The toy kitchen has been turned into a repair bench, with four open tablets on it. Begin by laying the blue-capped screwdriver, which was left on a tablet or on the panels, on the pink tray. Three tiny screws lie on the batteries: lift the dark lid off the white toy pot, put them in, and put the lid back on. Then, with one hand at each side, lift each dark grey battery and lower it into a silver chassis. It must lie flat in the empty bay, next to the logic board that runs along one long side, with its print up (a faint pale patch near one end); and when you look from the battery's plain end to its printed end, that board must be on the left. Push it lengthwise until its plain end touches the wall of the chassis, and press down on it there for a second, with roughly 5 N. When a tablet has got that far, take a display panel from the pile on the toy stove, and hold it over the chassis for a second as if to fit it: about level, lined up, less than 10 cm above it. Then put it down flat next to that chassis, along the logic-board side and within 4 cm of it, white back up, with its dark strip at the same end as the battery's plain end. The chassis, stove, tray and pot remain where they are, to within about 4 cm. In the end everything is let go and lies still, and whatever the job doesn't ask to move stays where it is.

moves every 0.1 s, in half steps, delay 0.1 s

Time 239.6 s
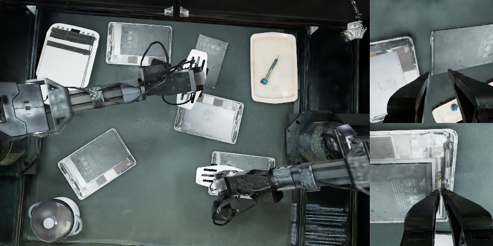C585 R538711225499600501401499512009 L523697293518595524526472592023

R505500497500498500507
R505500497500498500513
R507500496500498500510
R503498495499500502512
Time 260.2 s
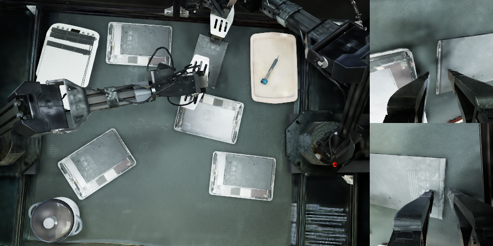C585 R536711331484596476526527593018 L526711294516596524526472592023

R501508496
R501508496
R501508496
R501508498 L498504500
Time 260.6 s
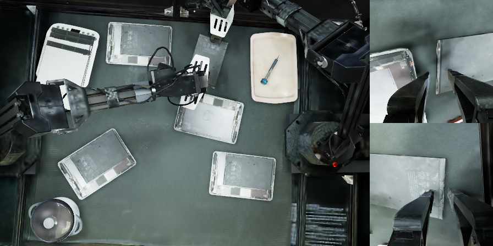C585 R536711331485596476526527593018 L526711294517596524526472592023

R501506498
R501508498
R501508498
R501508498
R501508498
R501508498 L498506499
R501508498 L496510501499500502500
R501508498 L498508499
R501508496 L498510499
R501508498 L498508499
R501508498 L498508499
R501508496 L498508499
R501508498 L498510499
R501508498 L498510499
R501508496 L498508499
R501508498 L498508499
R501508498 L498508499
R501508498 L498508499
R501508498 L498508499
R501508496 L498508499
R501508498 L498508499
R501508496 L498508499
R501508498 L498508499
R498504492 L499506504
R493500487500500500500 L500502508500500500500
R493500487 L501504506
R493502481 L501504510
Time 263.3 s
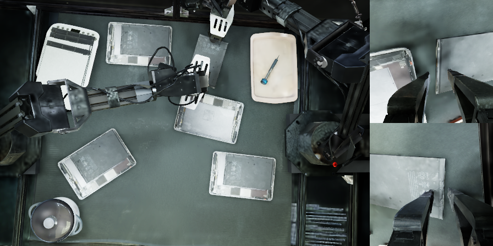C585 R536711331485596476527527592018 L526711294516596524526472592023

R492502475 L500504515
R490500476 L500504515
R487500474498494500500 L498500517500498500500
R487500472498494500500 L495502522500496500500
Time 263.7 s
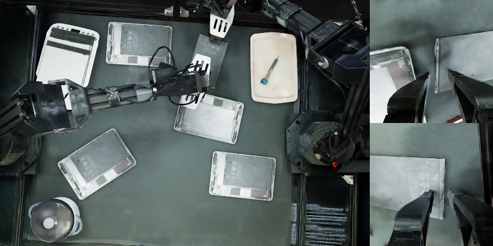C585 R536711331484596477528527592018 L527711295517596524527472592023

R487500472498494500500 L495500522
R487498474498494499500 L494498524
R487498474496494499500 L494498526501496498500
R490500476496494499500 L494498526
